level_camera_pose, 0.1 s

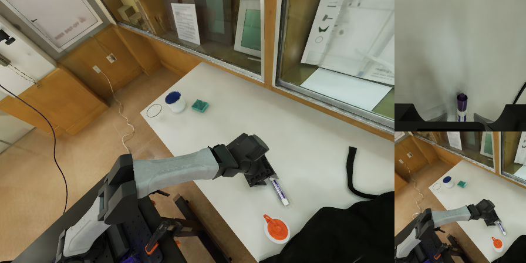R 59 593 155, 47 87 13, 84 -48 23, 46. Camera 617, -28 79 55, 94 33 0
R515648289547587513584452523046

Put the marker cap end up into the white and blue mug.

R516649289548587514584450522046
